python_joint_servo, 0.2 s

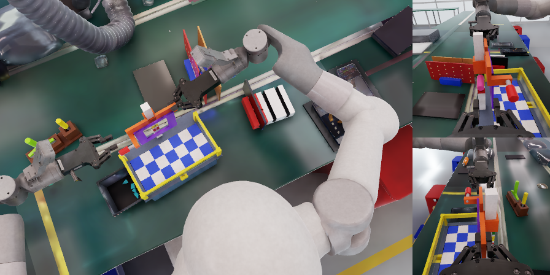R joints 58 50 -57 -89 57 13 66, 418 -17 266, -11 96 -26, 99 11 0, 7. L joints -46 70 55 -89 -67 -3 -69, 404 178 232, 12 -98 -18, -99 -12 1, 22. Camera 90 43 1037, 26 -12 -96, -42 -91 0
right.servo_j([1.020, 0.868, -0.993, -1.545, 1.000, 0.232, 1.149])
right.gripper.move(0.007)
left.servo_j([-0.800, 1.216, 0.955, -1.550, -1.172, -0.058, -1.208])
left.gripper.move(0.022)

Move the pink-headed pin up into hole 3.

right.servo_j([1.020, 0.870, -0.996, -1.546, 1.001, 0.227, 1.146])
right.gripper.move(0.000)
left.servo_j([-0.798, 1.226, 0.952, -1.550, -1.178, -0.061, -1.216])
